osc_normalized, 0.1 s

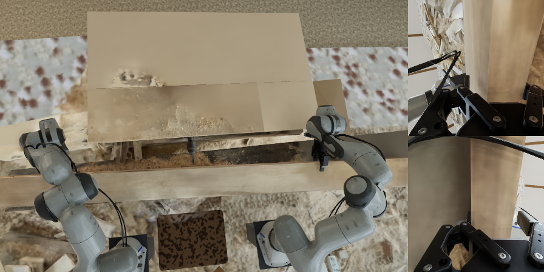R 324 -672 62, -85 5 -53, -53 3 85, 75. L 392 676 66, -84 -6 -54, 54 -3 -84, 74. Camera 222 -21 1489, 23 -3 -97, -11 -99 1

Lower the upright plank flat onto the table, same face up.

[-0.011, 0.000, 0.005, 0.000, 0.000, 0.000, -0.69, 0.000, 0.000, 0.000, 0.000, 0.000, 0.000, -0.68]
